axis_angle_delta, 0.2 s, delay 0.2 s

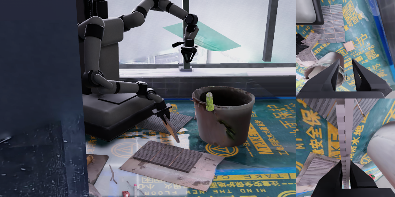R 366 53 97, 32 16 -93, 65 68 34, 13. L 303 405 361, 0 -1 -100, 1 100 -1, 35. Camera 1237 -1472 878, -51 79 -34, 84 55 0

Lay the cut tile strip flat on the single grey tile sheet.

right position: -1.4 6.0 0.0; rotation: 0.53 -0.18 -0.83 7.3; gripper: 0.0
left position: 0.0 0.0 0.0; gripper: 3.4
